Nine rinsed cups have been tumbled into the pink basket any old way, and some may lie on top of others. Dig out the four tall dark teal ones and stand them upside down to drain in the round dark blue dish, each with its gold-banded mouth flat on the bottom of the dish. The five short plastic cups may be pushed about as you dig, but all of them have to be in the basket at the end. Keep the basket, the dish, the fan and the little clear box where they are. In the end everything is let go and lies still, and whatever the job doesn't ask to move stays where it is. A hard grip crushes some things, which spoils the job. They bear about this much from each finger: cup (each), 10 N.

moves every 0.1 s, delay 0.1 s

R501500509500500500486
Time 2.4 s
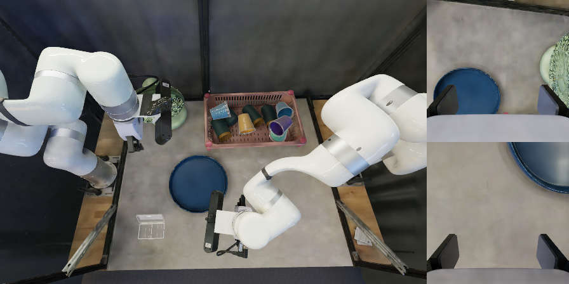C564 R524697268499599514490514401089e607591314 L443639325489599507488492599089e346583314

R503499519500500500486
R506498539499503500489
R508497552498506500500
R510497566496511499500
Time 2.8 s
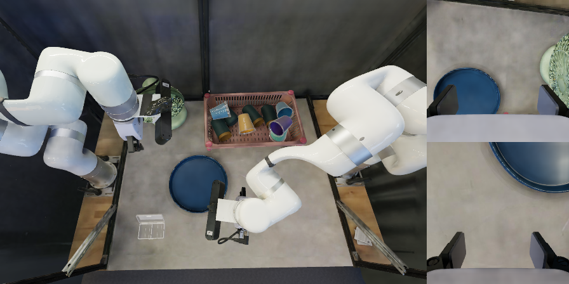C564 R526696278499599512488512401076e611587318 L443639325489599507488492599089e346583314

R512498570494514498500
R513498574494517497500
R513498572494518497500
R512497571494518497500
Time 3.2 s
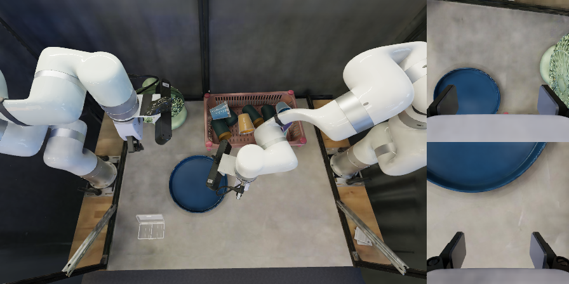C564 R530695307503600503468504405076e619582326 L443639325489599507488492599089e346583314

R511497571494518497500
R511497571494518496500
R511498571494518496500
R509498571494519496500
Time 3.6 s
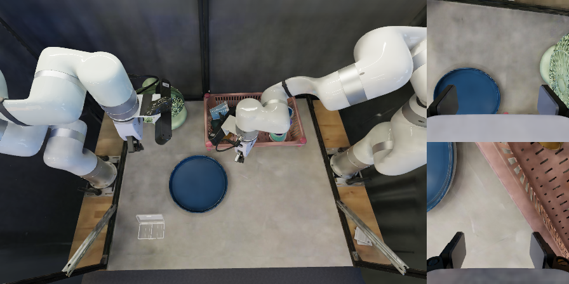C564 R535694340509599490442497419076e623581333 L443639325489599507488492599089e346583314

R509499571495518495500
R508500572495518495500
R508500571495518494500
R509504572496516494500
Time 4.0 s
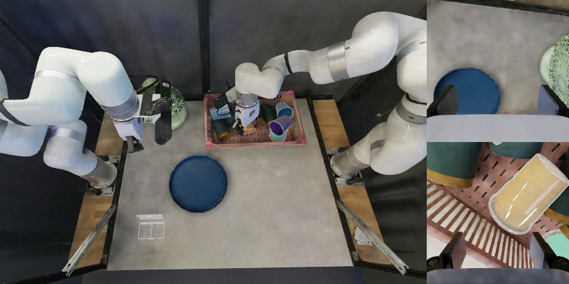C564 R539694365513597480425497434076e619584340 L443639325489599507488492599089e346583314

R507507572496515495500
R507513560497511496500
R505516550499506498500
R502515528
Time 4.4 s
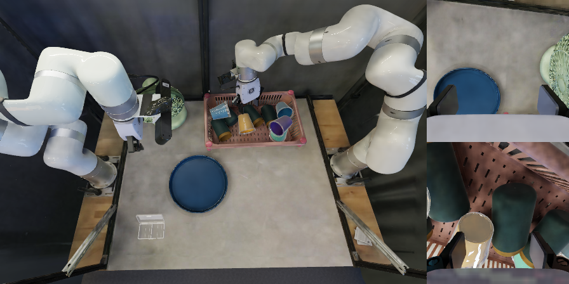C564 R543698391516595473414500449076e611590351 L443639325489599507488492599089e346583314

R501513515
R499507504
R500502501
hold
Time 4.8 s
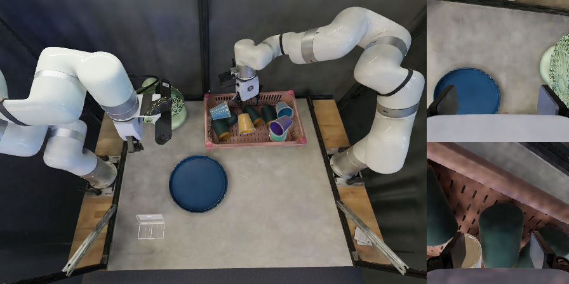C564 R544702397516595472413500450076e608594355 L443639325489599507488492599089e346583314

hold
R501505500
R502510499500501500500
R503518498
R503523498
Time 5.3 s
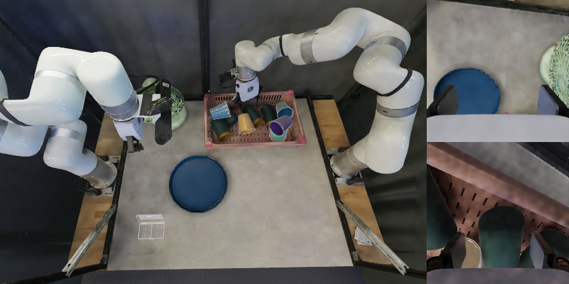C564 R544706397515595473413500451076e607595355 L443639325489599507488492599089e346583314

R503522498
R502520498
R501515499
R501512498
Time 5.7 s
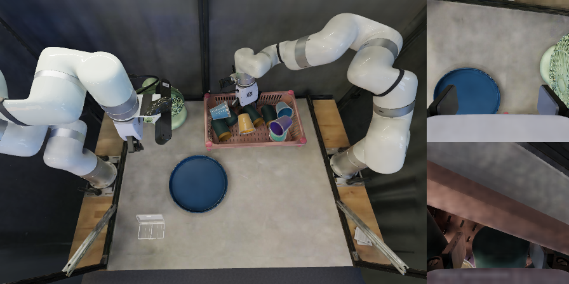C564 R544713397515595472413500451076e606597356 L443639325489599507488492599089e346583314

R502505500500500500495
R503501501500500500495
R503498502500500500495
R502497502500500500495
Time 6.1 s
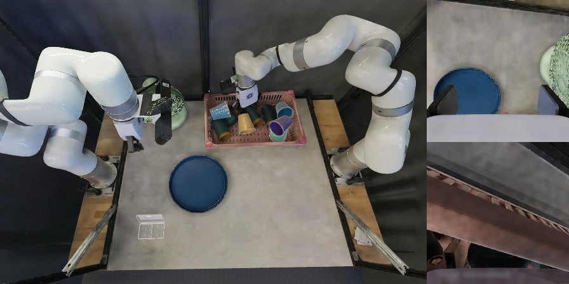C564 R545715397516595472413500451072e605597357 L443639325489599507488492599089e346583314

R501499501500500500495
R501500501500500500495
hold
hold
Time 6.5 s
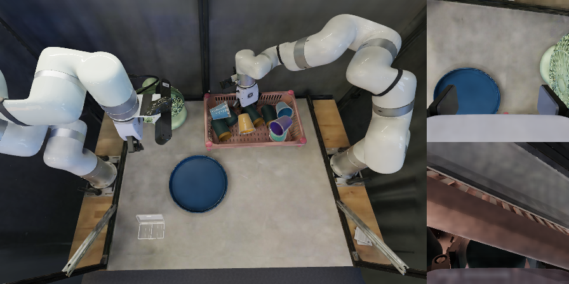C564 R545714397515595472413500451065e605597357 L443639325489599507488492599089e346583314

hold
hold
R500500500500500500495
R500499500500500500495
R500493500500500500495
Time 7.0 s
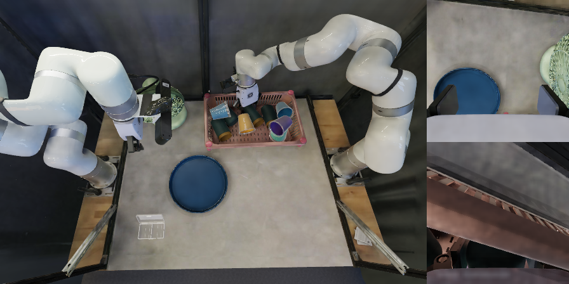C564 R545714397515595472413500451064e606597357 L443639325489599507488492599089e346583314

R500486500500500500495
R498473501501500501495
R497462502501500501508
R487451492505500503500
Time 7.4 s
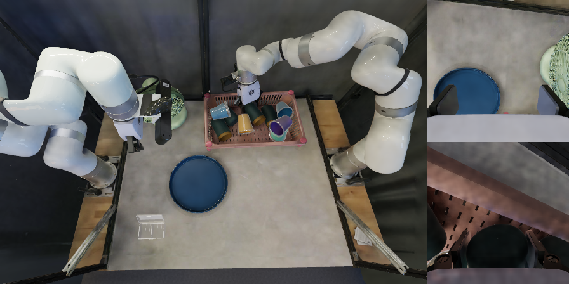C564 R546707397516595472413500451064e608594355 L443639325489599507488492599089e346583314

R477446482510500506500
R467449468516499510500
R465458462521499512500
R464467454523498513500
